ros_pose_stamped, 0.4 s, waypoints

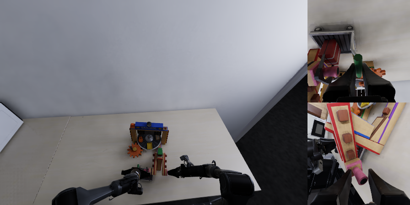R 201 -128 98, 11 87 -48, 35 -49 -80, 30. L 217 78 93, 49 -5 -87, 10 99 0, 12. Camera -40 7 971, 69 -4 -72, -3 -100 2
right_pose: {position: {x: 0.2006, y: -0.1280, z: 0.0979}, orientation: {x: -0.851, y: -0.127, z: -0.140, w: 0.489}}
right_gripper: {position: 0.0301}
left_pose: {position: {x: 0.2172, y: 0.0781, z: 0.0927}, orientation: {x: 0.050, y: 0.965, z: -0.011, w: 0.257}}
left_gripper: {position: 0.0120}

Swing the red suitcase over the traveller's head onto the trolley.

right_pose: {position: {x: 0.2014, y: -0.1279, z: 0.0983}, orientation: {x: -0.851, y: -0.129, z: -0.138, w: 0.490}}
right_gripper: {position: 0.0312}
left_pose: {position: {x: 0.2191, y: 0.0791, z: 0.0978}, orientation: {x: 0.042, y: 0.965, z: -0.017, w: 0.257}}
left_gripper: {position: 0.0068}
